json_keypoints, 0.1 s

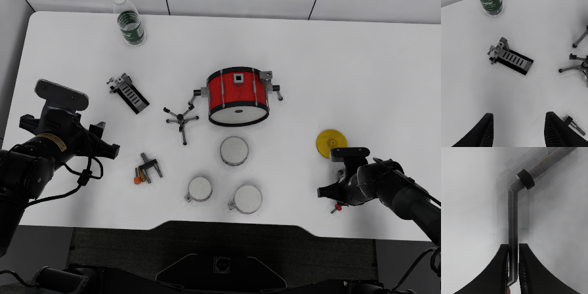R 226 -264 36, -2 -2 -100, 9 -100 2, 6. L 298 276 249, 59 -4 -81, -24 -96 -13, 39. Camera 100 16 864, 27 2 -96, 6 -100 0
{"right": {"points": [228.3, -262.1, 156.0, 225.1, -251.2, 35.8, 227.4, -277.5, 36.3]}, "left": {"points": [227.5, 280.3, 345.8, 290.9, 247.4, 244.9, 305.1, 304.4, 252.7]}}

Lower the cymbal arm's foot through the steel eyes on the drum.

{"right": {"points": [229.0, -242.2, 168.4, 223.3, -222.6, 49.8, 225.8, -242.4, 48.1]}, "left": {"points": [236.4, 277.4, 340.6, 303.1, 248.0, 240.7, 321.7, 303.4, 254.8]}}
